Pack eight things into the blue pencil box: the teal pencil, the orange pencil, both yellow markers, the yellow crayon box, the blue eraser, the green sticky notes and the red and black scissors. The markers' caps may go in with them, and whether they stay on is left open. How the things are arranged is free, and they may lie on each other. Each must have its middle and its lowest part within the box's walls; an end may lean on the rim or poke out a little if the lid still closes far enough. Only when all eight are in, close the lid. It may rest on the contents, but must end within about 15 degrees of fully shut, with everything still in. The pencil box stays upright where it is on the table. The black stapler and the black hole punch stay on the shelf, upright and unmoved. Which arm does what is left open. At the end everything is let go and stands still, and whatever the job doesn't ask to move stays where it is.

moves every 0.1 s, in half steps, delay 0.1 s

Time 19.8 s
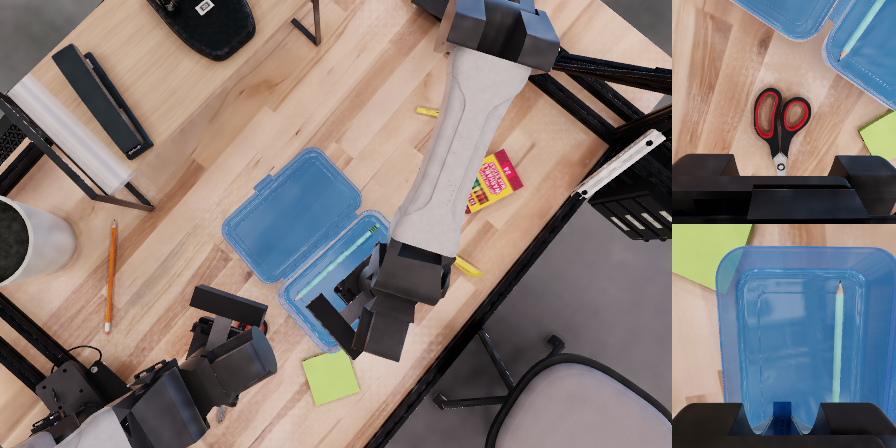C586 R525674243485598486433500574032 L464664204503600503595498470051

hold
hold
hold
R498496497
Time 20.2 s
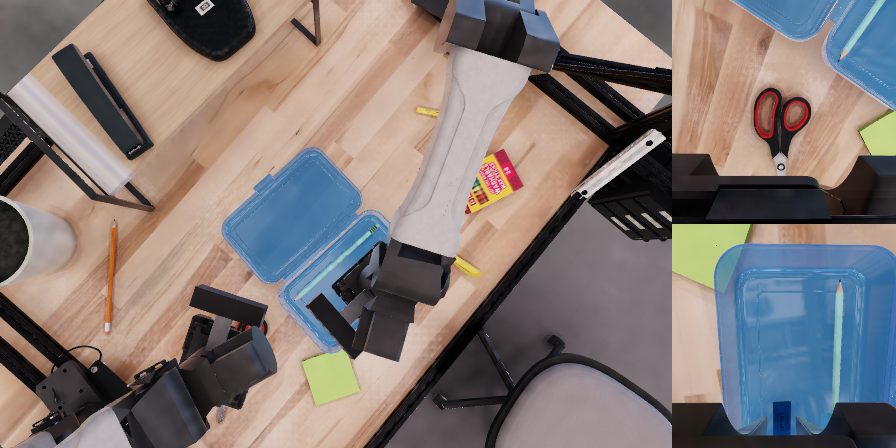C586 R526674244485598486433500574030 L464664204503600503595498470049

R498466497 L501504502
R500434496 L500508504
R498412492 L500512504
R500406496493504504500 L498514504499502503500
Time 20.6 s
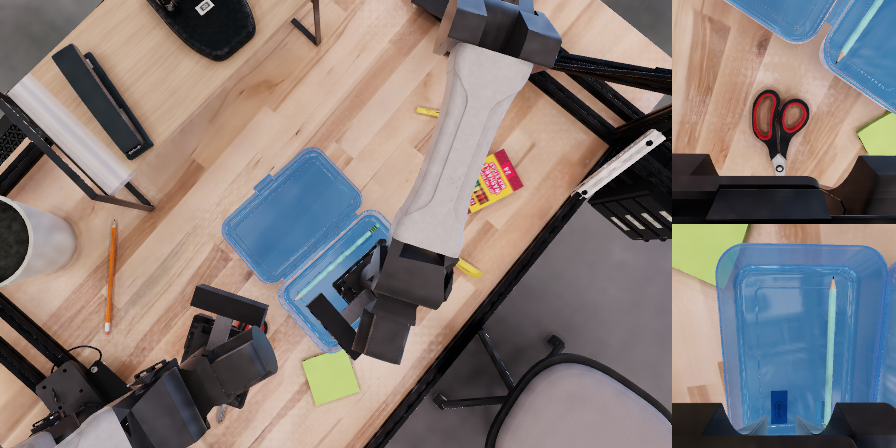C586 R526667245485598489433499574030 L465664204504600504595497470049

R506406506493508504500 L496518505
R507416512493510504500 L494518506499502505500
R518412524489518504500 L493520504497502506500
R528404537483526507500 L493522504497502506500
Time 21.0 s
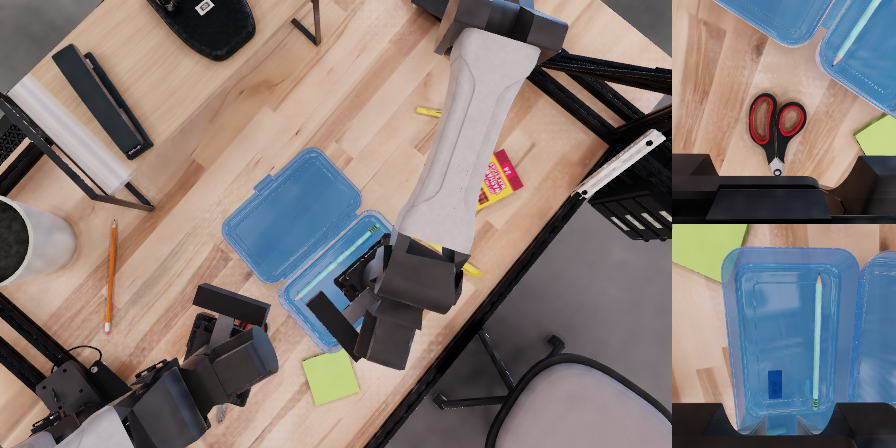C586 R527661248487599493435497576030 L466665205505600504595496469049

R534408552483532507500 L493524504497502506500
R537432562486536508500 L491524505497502506500
R536460571491540508500 L491524505497502506500
R534480572495540507500 L491522505497502506500
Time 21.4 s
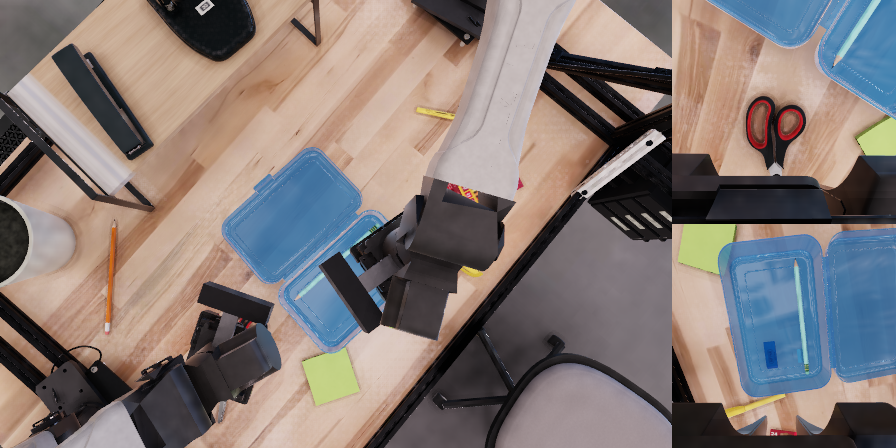C586 R534651258485598490446500584030 L467667205506600504595496468049

R534484572493542508500 L490522506497500506500
R534482572492544509500 L490524506495500507500
R533478571492542509500 L490524506495500507500
R532478569490542510500 L491524505497500506500
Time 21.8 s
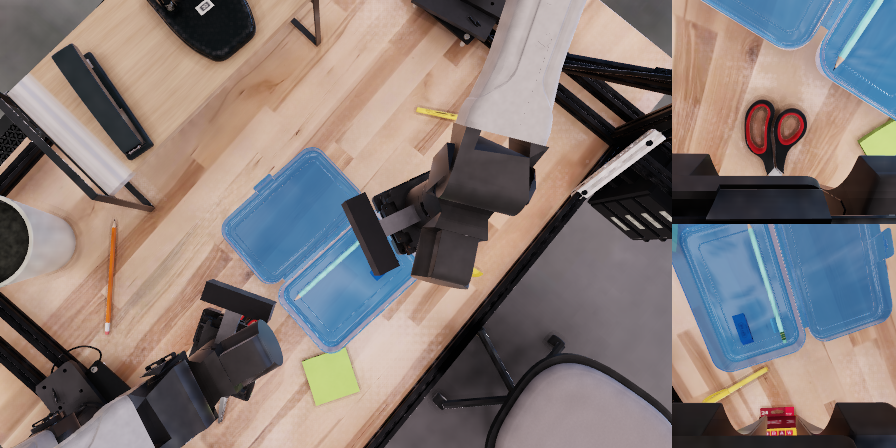C586 R541652271482598495461498592030 L467669206505600504594497467049

R532482572490544510500 L490524503497500506500
R531486570492542509500 L489524504497500506500
R530492568492542509500 L488524502497500506500
R531498570490544510500 L489524504497500506500
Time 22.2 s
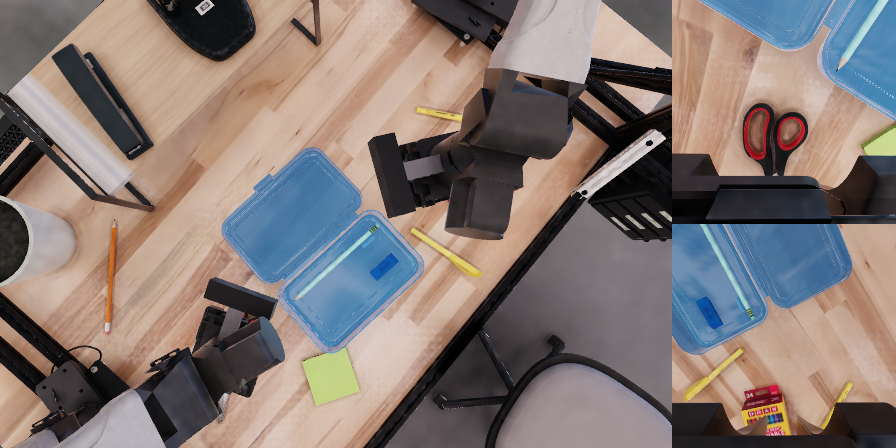C586 R548651282480598498477497597030 L467671206505600504594496467049

R529504571492542509500 L490524503497500506500
R529512566490542510500 L489526501497498506500
R526520566492542509500 L489526501497498506500
R525524564492540509500 L487524501495498507500
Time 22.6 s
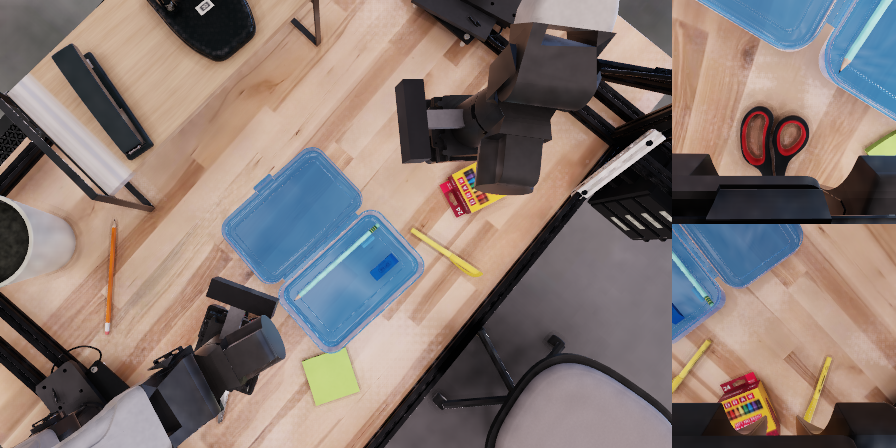C586 R554654294478597502494496600030 L467673206506600505594496467049

R514516545491534508500 L489520501495498507500
R510516533489530509500 L489520501497498506500
R507516528491526508500 L490520503497500506500
R509518532492522507500 L489518501497500506500
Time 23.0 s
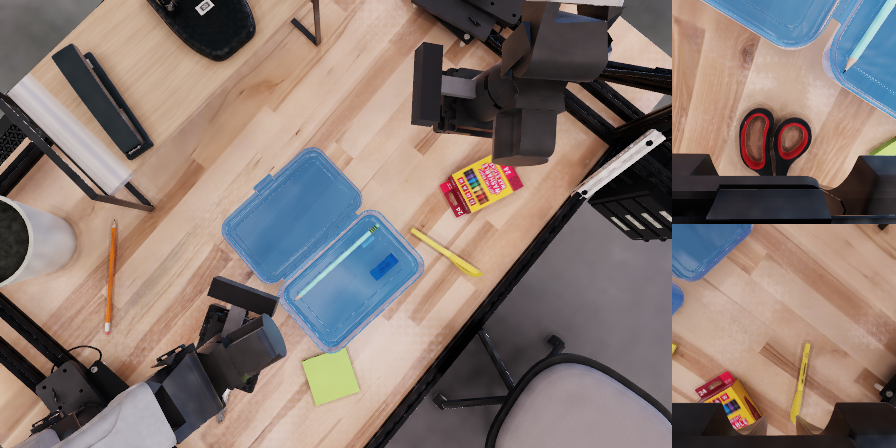C586 R558658301477597505507496600030 L467675207505600504594497467049

R506516527492520507500 L489518501497500506500
R503512521491518508500 L489516501497498506500
R499510519492514507500 L489516501497498506500
R498508517492514507500 L489516501497498506500
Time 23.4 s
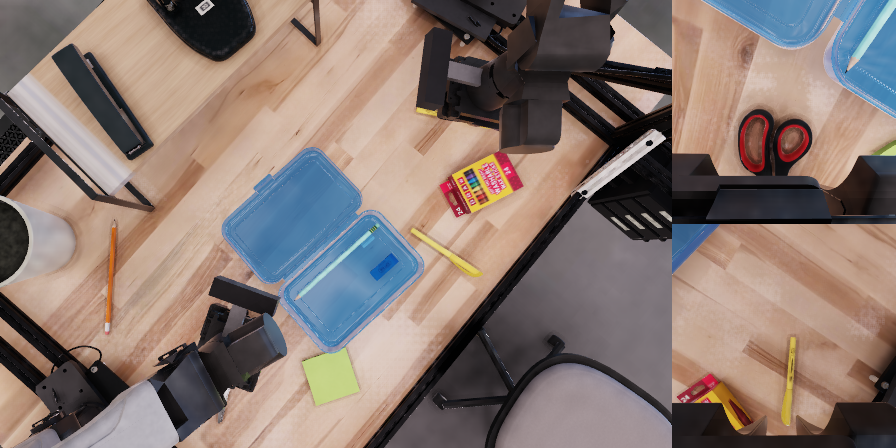C586 R560661305477597507514496599030 L467675206505600504594497467049

R498508517492512507500 L489516501497498506500
R500508516492512507500 L489516501497498506500
R500508516492510507500 L489516501497498506500
R497504511492508507500 L489514501497498506500
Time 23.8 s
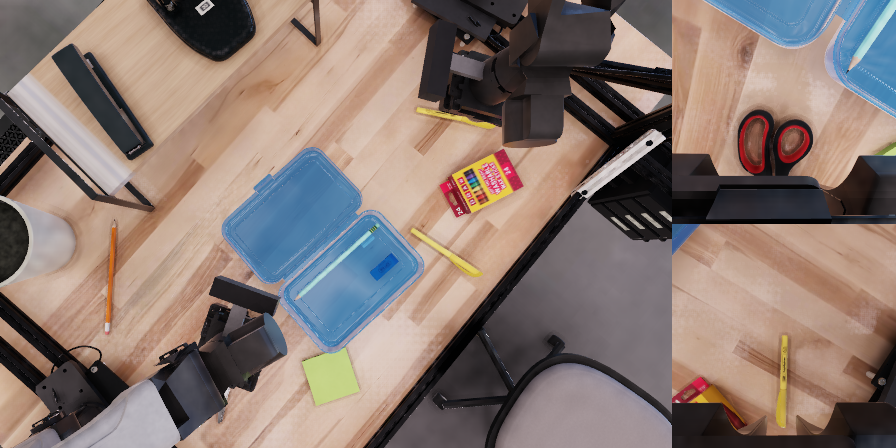C586 R561662307476597508517496598030 L467676206505600504594497467049

R493500508492508507500 L489514501497498506500
R491498505492506507500 L491510500
R491498505492504507500 L496506500
R492500507492504507500 L496506500
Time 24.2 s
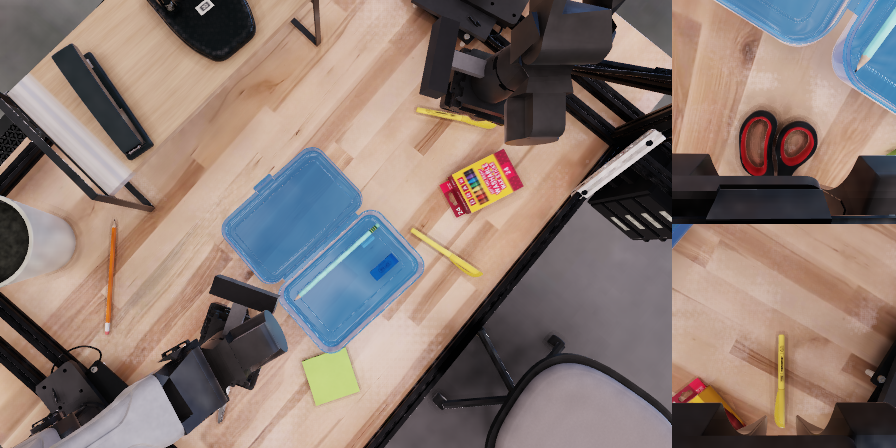C586 R562663307476597508519497598030 L466677206503600503595498467049

R492500507494504506500 L496506500
R493498504496504505500 L496506500
R494500501 L496506500
L496506500
